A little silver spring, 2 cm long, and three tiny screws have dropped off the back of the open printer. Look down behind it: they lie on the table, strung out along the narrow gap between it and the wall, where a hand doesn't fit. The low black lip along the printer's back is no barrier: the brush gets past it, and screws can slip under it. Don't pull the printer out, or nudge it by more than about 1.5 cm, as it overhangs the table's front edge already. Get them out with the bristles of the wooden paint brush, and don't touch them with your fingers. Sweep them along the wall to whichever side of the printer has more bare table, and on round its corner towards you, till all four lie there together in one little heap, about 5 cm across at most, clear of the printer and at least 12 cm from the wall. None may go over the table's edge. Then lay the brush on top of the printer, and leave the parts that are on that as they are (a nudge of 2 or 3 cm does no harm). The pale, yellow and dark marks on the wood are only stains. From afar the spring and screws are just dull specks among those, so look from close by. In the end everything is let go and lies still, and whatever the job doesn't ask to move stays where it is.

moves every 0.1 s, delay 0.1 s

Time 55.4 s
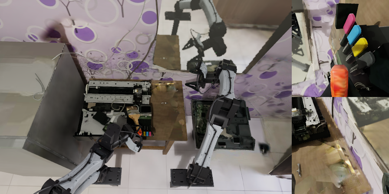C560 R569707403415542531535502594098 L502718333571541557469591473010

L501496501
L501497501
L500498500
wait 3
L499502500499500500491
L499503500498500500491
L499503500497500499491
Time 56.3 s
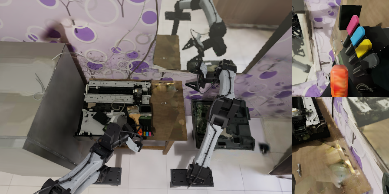C560 R569707403415542531535502594098 L503717333572540556470591473010

L498503501497500499491
L498504501496500499491
L498505500495500499491
L498506499496500499491
L498506499496500499491
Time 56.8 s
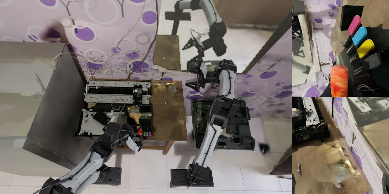C560 R569707403415542531535502594098 L503717333573540555470591473010

L498506498496500499491
L498506498496500499491
L498506498497499500491
L498506498497499500491
L498506498497499500491
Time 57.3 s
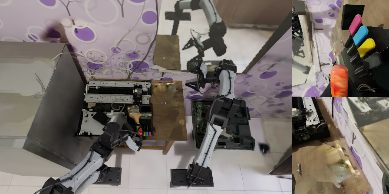C560 R569707403415542531535502594098 L503717333573540555471591472010

L500500500500500500491
hold
hold
hold
L500500500500500500531
L500500500500500500531
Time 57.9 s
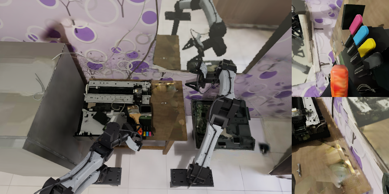C560 R569707403415542531535502594098 L503717333573540555471591472014

L500500500500500500521
hold
hold
hold
L499501501499499508500
L499502500497499515500
